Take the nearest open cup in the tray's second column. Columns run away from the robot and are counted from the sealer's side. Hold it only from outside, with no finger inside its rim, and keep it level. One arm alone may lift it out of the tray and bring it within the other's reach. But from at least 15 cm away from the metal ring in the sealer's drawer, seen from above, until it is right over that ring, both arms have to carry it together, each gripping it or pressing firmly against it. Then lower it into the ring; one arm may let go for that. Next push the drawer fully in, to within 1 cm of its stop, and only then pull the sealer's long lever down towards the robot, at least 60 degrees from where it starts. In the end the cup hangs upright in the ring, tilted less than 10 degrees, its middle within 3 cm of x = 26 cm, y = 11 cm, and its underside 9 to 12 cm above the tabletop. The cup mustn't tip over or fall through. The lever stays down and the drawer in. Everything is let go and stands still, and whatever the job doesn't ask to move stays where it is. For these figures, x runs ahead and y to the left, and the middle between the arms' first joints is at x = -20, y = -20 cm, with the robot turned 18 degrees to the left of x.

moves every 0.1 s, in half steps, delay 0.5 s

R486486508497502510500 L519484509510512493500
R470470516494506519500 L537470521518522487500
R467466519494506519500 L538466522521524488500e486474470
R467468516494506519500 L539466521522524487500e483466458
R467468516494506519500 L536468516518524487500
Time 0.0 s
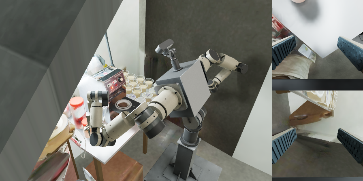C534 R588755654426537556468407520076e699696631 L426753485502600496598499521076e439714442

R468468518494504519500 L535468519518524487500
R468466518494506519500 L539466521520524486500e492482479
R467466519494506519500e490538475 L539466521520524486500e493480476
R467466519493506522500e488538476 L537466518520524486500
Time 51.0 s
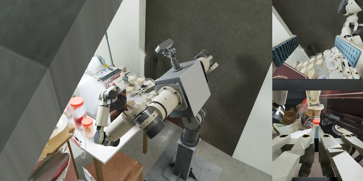C534 R483718550413525457455500589000e588738619 L487682568559498581573544448070e443719451

L449464546494474477500e535508556
L447460543494474475500e535504556
L445458536496474471500e536502555
L442458529499474467500e539502551
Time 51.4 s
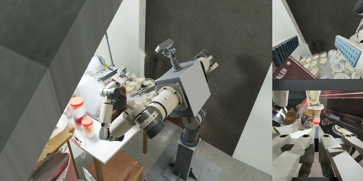C534 R483718550413525457455500589000e588738619 L480677579547498588584532456070e449723462

L441458524500474466500e539498548
L444462518501476467500e536496543
L446464511504478468500e535494539
L449468504504480470500e533494536
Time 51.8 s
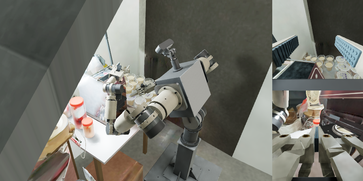C534 R483718550413525457455500589000e588738619 L468669588528496596596512473070e456724474

L456474500502482472500e530492532
L463478499504484475500e526494526
L470482499506488481500e521496519
L479490498502490486500e515496514
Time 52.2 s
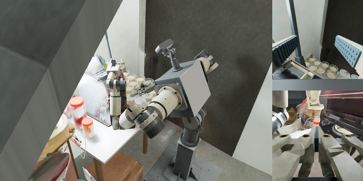C534 R483718550413525457455500589000e588738619 L455660593506491599599487493070e464723484

L489496498501494492500e507496507
Le502498503
hold
hold
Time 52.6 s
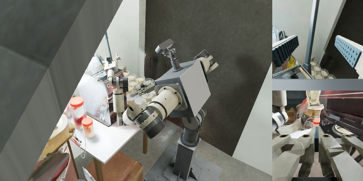C534 R483718550413525457455500589000e588738619 L445655593491488599594467505070e470722491

hold
hold
L496498512500500500495
L496496525499500498495
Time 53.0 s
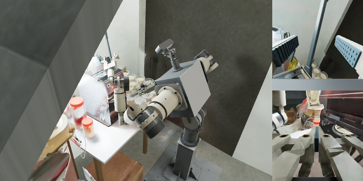C534 R483718550413525457455500589000e588738619 L443654593486487598592462508070e472721492

L497496527497502500495e467484491
L496496525e460486484
L496498525
L497496524
L497496524500500500495e482488495
L496496525500500500495e479486495
L496498525500500500495
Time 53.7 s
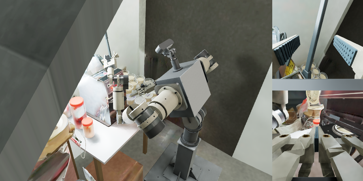C534 R483718550413525457455500589000e588738619 L442653598487488598592461508065e469719492

L497496527500500500495
L497496520500500500495
L511496505500504507495e476492487
L523496494498508511495e464492477
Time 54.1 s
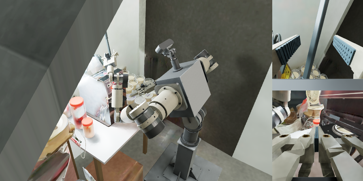C534 R483718550413525457455500589000e588738619 L441653603487489598592461508062e466716492

L521498488496508512495
L521496485498508514495
L521498485499506513495
L515500490500504507495
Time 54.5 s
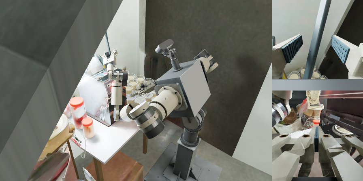C534 R483718550413525457455500589000e588738619 L441652608487489598592462508057e465713494

L516500491500506507495
L522502487498508511507
L526502484499508513500e497504492
L516502491500506507500e511508505
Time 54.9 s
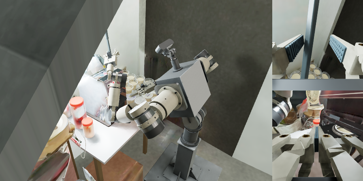C534 R483718550413525457455500589000e588738619 L446651605494489599596472502052e458712488

L516504491500506507500
L524504485499508513500
L523506484499508513500
L513504491499504508500e506506501
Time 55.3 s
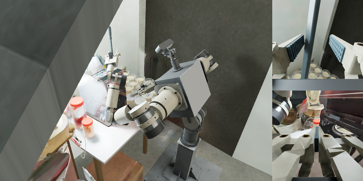C534 R483718550413525457455500589000e588738619 L449651602500489599598480498051e455712485

L514506492500504510500e510510503
L522506487502508513500
L524510485500508514500
L516506491500506507500
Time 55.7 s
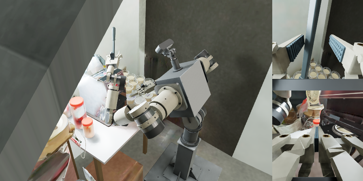C534 R483718550413525457455500589000e588738619 L453652599506490599599489493051e454713483

L515508490501506509500e506508498
L520512486500508514500e505510497
L522510487500508514500
L514508492501504509500
